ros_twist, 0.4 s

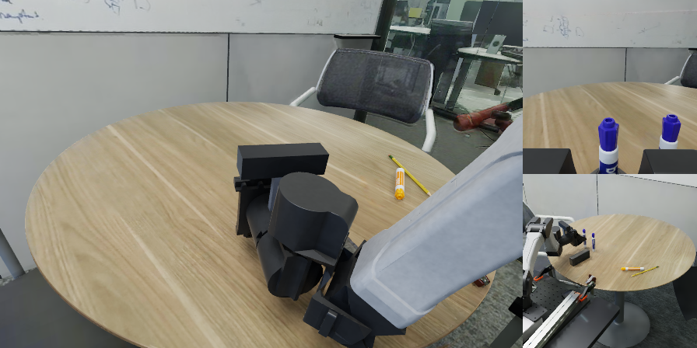R 598 187 65, 95 -31 6, -31 -95 0, 15. Camera 268 403 334, 71 -50 -51, -53 -84 8

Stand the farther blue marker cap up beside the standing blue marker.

twist: {linear: {x: -0.002, y: 0.001, z: -0.003}, angular: {x: 0.00, y: 0.00, z: 0.00}}
gripper: {position: 0.000}
